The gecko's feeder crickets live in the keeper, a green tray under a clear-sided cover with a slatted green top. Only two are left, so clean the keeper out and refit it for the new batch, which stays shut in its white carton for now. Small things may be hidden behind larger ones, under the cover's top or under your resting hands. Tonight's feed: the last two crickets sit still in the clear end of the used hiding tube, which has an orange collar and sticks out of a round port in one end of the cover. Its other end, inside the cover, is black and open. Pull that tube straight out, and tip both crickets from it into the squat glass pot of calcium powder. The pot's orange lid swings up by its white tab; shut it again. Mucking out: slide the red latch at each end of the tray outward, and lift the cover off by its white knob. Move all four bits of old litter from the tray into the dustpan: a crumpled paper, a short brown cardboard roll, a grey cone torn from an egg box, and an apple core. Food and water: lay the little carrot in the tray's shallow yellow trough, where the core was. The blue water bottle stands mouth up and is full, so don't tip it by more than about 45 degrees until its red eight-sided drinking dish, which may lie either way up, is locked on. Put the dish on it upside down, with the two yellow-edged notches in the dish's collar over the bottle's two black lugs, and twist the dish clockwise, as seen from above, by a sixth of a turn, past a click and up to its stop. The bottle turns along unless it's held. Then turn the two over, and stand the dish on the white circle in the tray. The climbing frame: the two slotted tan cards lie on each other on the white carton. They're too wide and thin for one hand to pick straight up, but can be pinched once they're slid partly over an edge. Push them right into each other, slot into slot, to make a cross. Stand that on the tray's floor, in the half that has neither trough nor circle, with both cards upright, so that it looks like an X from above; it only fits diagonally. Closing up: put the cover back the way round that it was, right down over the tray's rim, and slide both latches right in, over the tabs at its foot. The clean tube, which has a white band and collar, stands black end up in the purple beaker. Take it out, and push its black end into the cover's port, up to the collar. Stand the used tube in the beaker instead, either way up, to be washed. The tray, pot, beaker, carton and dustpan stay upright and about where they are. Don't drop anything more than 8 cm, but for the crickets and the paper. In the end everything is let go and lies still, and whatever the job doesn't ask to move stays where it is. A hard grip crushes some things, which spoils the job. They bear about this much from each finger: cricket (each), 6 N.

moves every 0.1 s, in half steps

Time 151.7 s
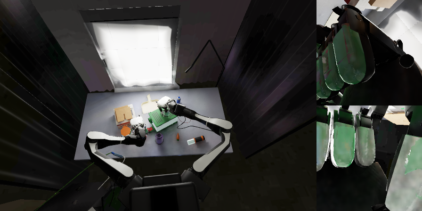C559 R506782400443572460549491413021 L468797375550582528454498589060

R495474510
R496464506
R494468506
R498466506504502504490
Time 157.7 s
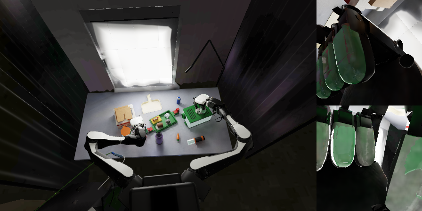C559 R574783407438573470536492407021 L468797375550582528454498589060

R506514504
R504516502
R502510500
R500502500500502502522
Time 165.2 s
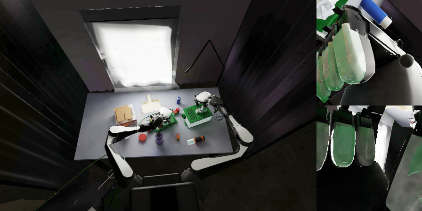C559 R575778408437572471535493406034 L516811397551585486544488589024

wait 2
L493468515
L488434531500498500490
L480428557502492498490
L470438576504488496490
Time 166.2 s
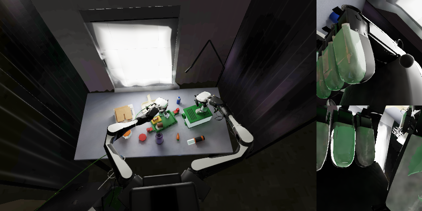C559 R575778408437572471535493406034 L507801414552585492534488593024

L469498570502482498490
L471504570502482498490
L471510566500482500490
L467514564500480502490
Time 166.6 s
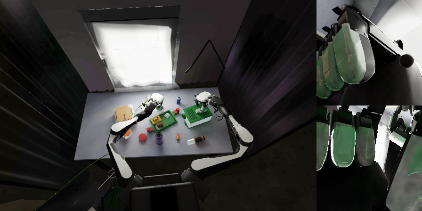C559 R575778408437572471535493406034 L501802426553585498524488596024

L467518562500478500490
L472516556500480500490
L476518546500482500490
L483518535500486500490
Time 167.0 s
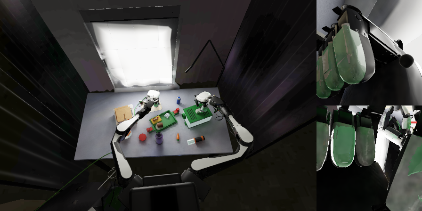C559 R575778408437572471535493406034 L494804436552585506510487599024

L488516525500490500490
L494514520500492500490
L497508514
L501510508
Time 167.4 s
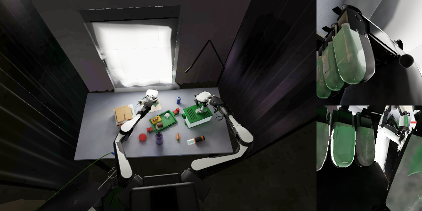C559 R575778408437572471535493406034 L491807441552585509503487599024

L502512504500498500490
L500514504
L500514504
L500514504500498500490
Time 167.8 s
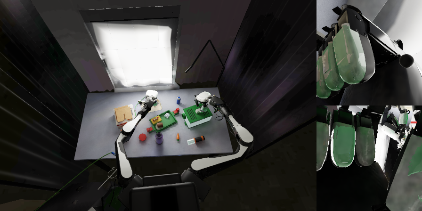C559 R575778408437572471535493406034 L490810442552585510502487599024

L500514504
L502508502500498500521
L504502500500500500521
L506500498500500500517
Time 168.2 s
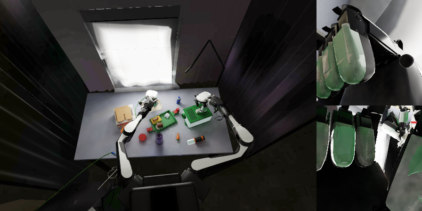C559 R575778408437572471535493406034 L490811442552585510501487599031

L502500500500500500510
L504498500500500498507
L504498500500500498506
L502498500500500500505
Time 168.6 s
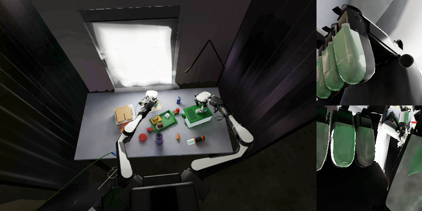C559 R575778408437572471535493406034 L490811442552585510501488599035

L502498500500502500505
hold
hold
hold
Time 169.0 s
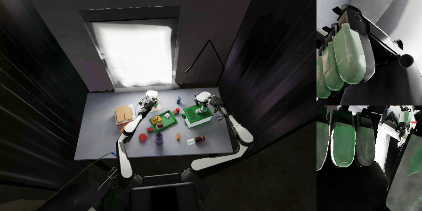C559 R575778408437572471535493406034 L490811442552585510502488599035

hold
L498472498500506500500
L498442496500512498500
L505434492498522496500
L496438494496528498500
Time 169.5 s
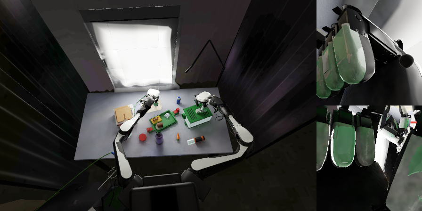C559 R575778408437572471535493406034 L493804440553585502514489598036

L491460483488530505505
L494474471479530508505
L497480464471522516508
L497480462468516522508
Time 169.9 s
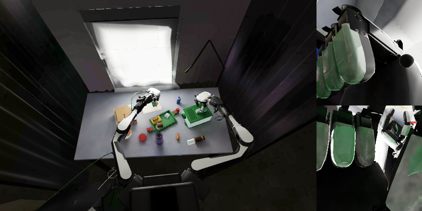C559 R575778408437572471535493406034 L492800433546587480531506595038

L505476460470506524510
L513474457468500524509
L518476453472498530510
L524478450474494530509
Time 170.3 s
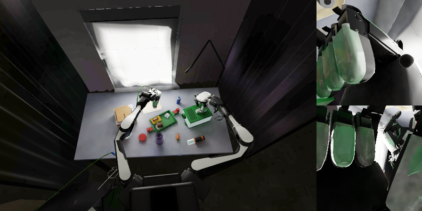C559 R575778408437572471535493406034 L491796426533587464526528592043

L528480446479492533510
L530482444483490533509
L529486442489492537510
L531488438495494538509
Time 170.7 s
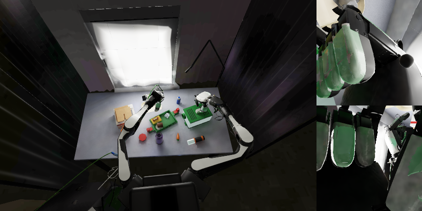C559 R575778408437572471535493406034 L493793416514589457506543590049

L531496432501496538508
L531502430507498539506
L530510428515500537505
L530518426519500534505
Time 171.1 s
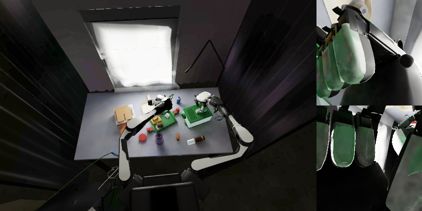C559 R575778408437572471535493406034 L497792405494594465491534594052

L532532426522502528500
L531538434522502524500
L524536446517502517500
L521534458511502511500
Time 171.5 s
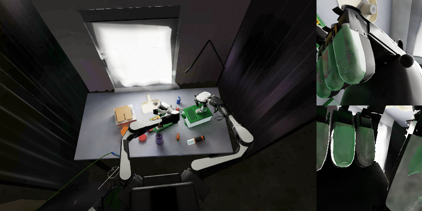C559 R575778408437572471535493406034 L500797396481596478486520597052

L518528469511500507500
L514524477510498505500
L514520479508500505500
L512518481506500504500
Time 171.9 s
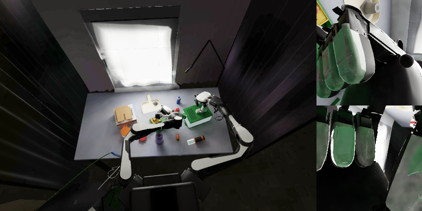C559 R575778408437572471535493406034 L502802392478596485484512598053

L511516485506500502500
L511514485506500502500
L509514487506500502500
L509514487506498502500
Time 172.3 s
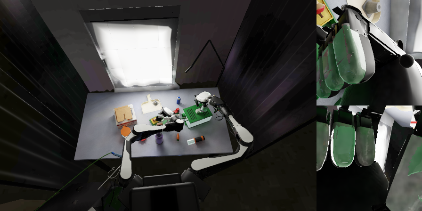C559 R575778408437572471535493406034 L504804390476596489483507598053

L509510491
L507506492
hold
hold
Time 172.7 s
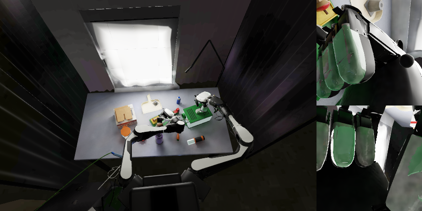C559 R575778408437572471535493406034 L505805389476596489483507598053

hold
L490510501
L482518501
L478522498500498502500
L480516498
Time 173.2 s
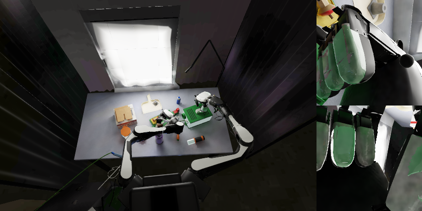C559 R575778408437572471535493406034 L503808388475596489482506598053

L484512501
L486510501
L486512501
L484516499
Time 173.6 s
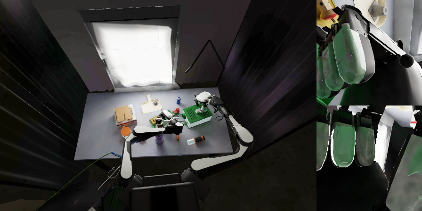C559 R575778408437572471535493406034 L502809388475596490482505598053

L480518498
L480518498
L482518497496496500460
L484516495496496500460
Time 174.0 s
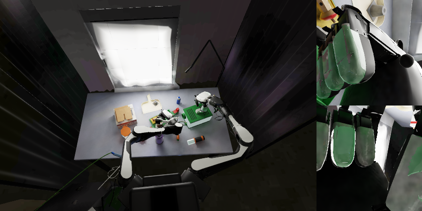C559 R575778408437572471535493406034 L501810389475597492483504598039

L485514493496496500460
L488510497498498500471
L490510497498498500472
L492510495498498500472
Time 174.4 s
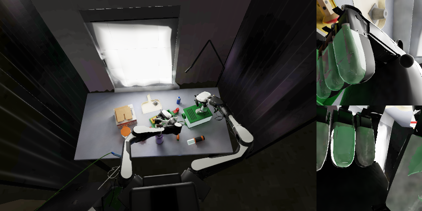C559 R575778408437572471535493406034 L500810389475597492482504598032

L494510494
L494508496
L496508496
L496508496
L496508496
L496506496
L496506496
L496506496
L496506496
L496506496
L496508496
L496506496
L498506496
L492468505498502500490
L485428513500504500490
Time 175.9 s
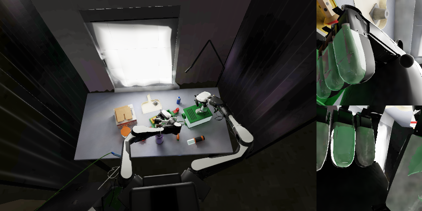C559 R575778408437572471535493406034 L499810388476596488483508598032

L473412540502510498490
L468402572510516499490
L463424589512518499490
L461446591510518499490
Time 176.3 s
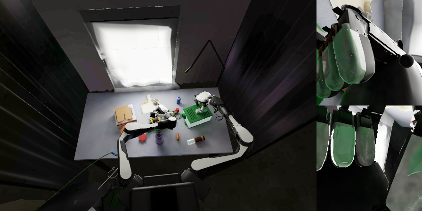C559 R575778408437572471535493406034 L493799397474596491493508599032

L468462580508516499490
L472476578508516499490
L470486582508518499490
L472490580506520500490
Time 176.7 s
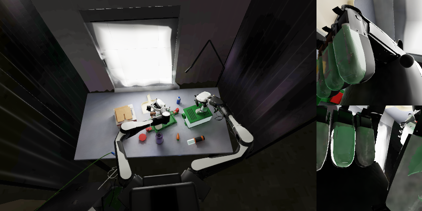C559 R575778408437572471535493406034 L487799409474597495506507600032

L466494578506520500490
L466496580506522500490
L466496578506522500490
L460496577506522500490
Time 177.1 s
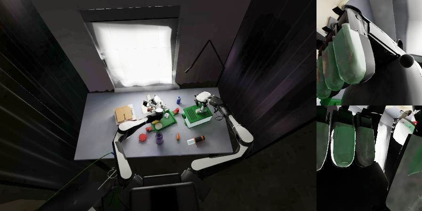C559 R575778408437572471535493406034 L481804421475597498521508597032

L456496575508522501490
L457496569506520500490
L459496559506518502490
L468492552508514501490
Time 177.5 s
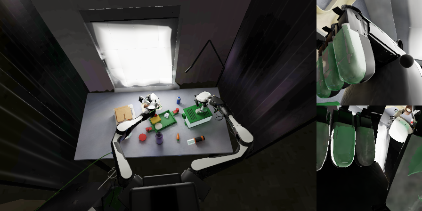C559 R575778408437572471535493406034 L473807430476597501533507594032

L479492542508514501490
L485490537506512502490
L492484529506508502490
L500486524506506502490
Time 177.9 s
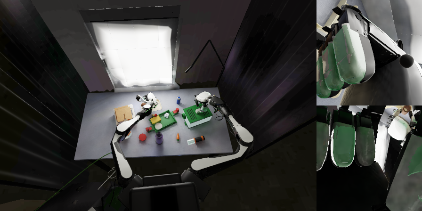C559 R575778408437572471535493406034 L468809435476597503538506592032

L507490519506506502490
L507494519506506502490
L509496517506506502490
L509496517504506502490
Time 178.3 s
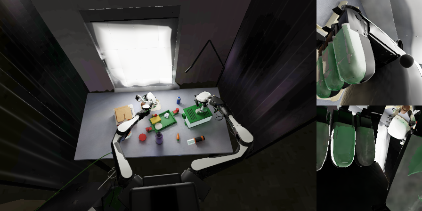C559 R575778408437572471535493406034 L467811436476597505540505591032

L509498513504506502490
L511496509504504502524
L512496505502502502524
L512496503502502502520
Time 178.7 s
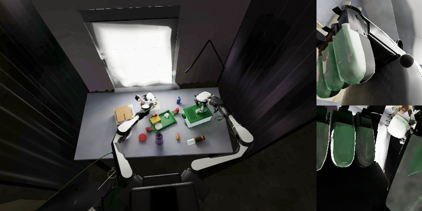C559 R575778408437572471535493406034 L466812437476597505541506591040

L516490505504504502512
L519480512506504502508
L519476514506504502506
L517482509504502500505
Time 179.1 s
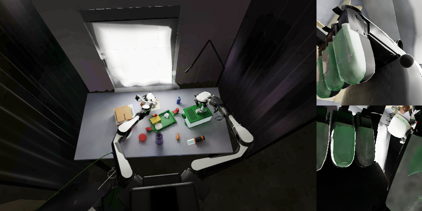C559 R575778408437572471535493406034 L466812437475597506541505591045

L512490505502502500505
L504496502500502500505
L502498500500500500505
hold
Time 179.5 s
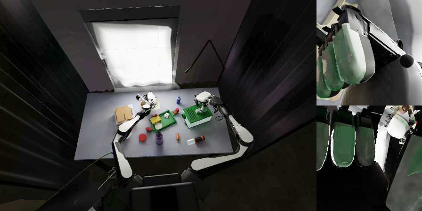C559 R575778408437572471535493406034 L467811437475597507542505591046

hold
hold
hold
L515482493500502494500
L529462484499504486500
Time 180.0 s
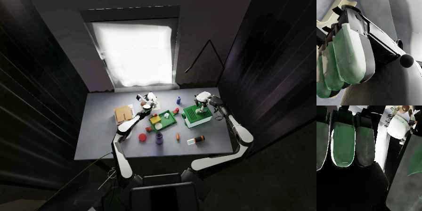C559 R575778408437572471535493406034 L470810436477597506543504590046

L534460481498508478500
L519468483498510472500
L499484482496510470500
L486494479492508471500
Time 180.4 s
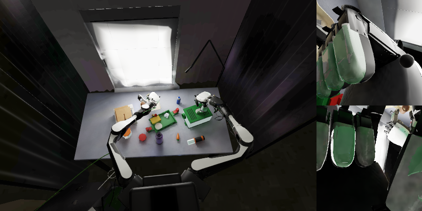C559 R575778408437572471535493406034 L479805432500600504549496587046

L486498477488508473496
L490498477484508471500
L496496478482506471500
L498496478480504472500
